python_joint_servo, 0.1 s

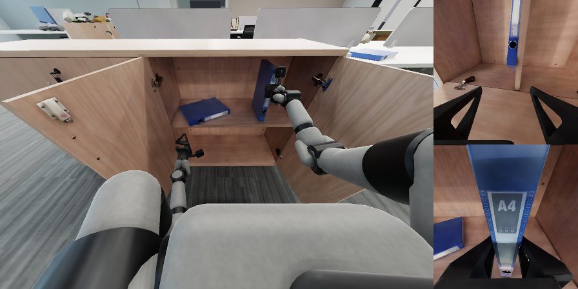R joints -35 11 -1 -76 22 27 3, 791 -248 695, 98 0 -20, 0 -100 0, 37. L joints 20 1 11 -103 -93 -14 19, 575 239 489, 98 0 19, 19 1 -98, 89. Torso joints 238. Base. Camera 63 59 976, 70 0 -72, 0 -100 0
right.servo_j([-0.606, 0.199, -0.021, -1.318, 0.386, 0.470, 0.049])
right.gripper.move(0.037)
left.servo_j([0.355, 0.022, 0.194, -1.791, -1.617, -0.240, 0.333])
left.gripper.move(0.089)
torso.move(0.238)
base.move(0.000, 0.000, 0.000)

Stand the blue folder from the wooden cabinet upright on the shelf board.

right.servo_j([-0.600, 0.194, -0.021, -1.320, 0.383, 0.468, 0.048])
right.gripper.move(0.060)
